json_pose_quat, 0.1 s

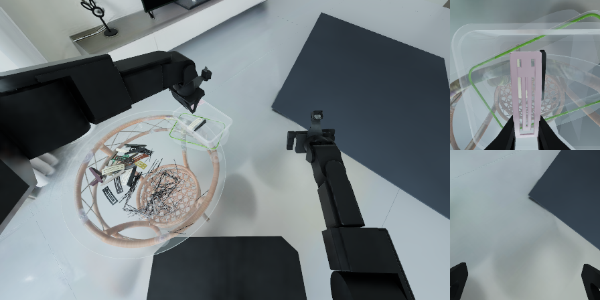R 605 -275 56, 83 -10 -54, -3 -99 14, 99. L 678 130 101, 3 -3 -100, -67 -75 0, 18. Base. Camera 224 25 582, 51 -2 -86, -1 -100 2
{"right": {"position": [0.605, -0.275, 0.056], "rotation": [0.068, 0.878, 0.021, 0.473], "gripper": 0.099}, "left": {"position": [0.678, 0.130, 0.101], "rotation": [0.007, 0.934, -0.357, 0.020], "gripper": 0.018}, "base": [0.000, 0.000, 0.000]}

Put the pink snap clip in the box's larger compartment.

{"right": {"position": [0.605, -0.275, 0.057]}, "left": {"position": [0.674, 0.132, 0.068], "rotation": [0.007, 0.935, -0.354, 0.011], "gripper": 0.000}, "base": [0.000, 0.000, 0.001]}
